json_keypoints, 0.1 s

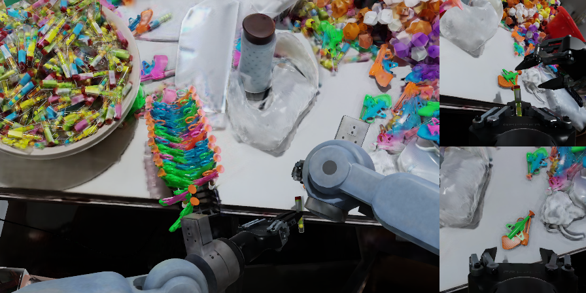R 579 -123 69, 37 -6 -93, -29 -95 -5, 72. L 521 -78 54, 63 -64 -43, -25 -70 67, 10. Camera 112 24 1093, 46 4 -89, 9 -100 0
{"right": {"points": [534.5, -115.5, 179.7, 592.4, -79.2, 70.9, 565.4, -166.8, 66.1]}, "left": {"points": [444.6, -1.3, 105.4, 517.0, -88.8, 63.8, 524.6, -67.8, 43.7]}}

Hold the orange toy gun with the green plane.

{"right": {"points": [536.8, -113.0, 176.2, 595.8, -78.6, 67.4, 566.7, -165.4, 62.8]}, "left": {"points": [438.8, 2.3, 99.7, 512.4, -83.5, 58.2, 517.8, -70.0, 44.5]}}
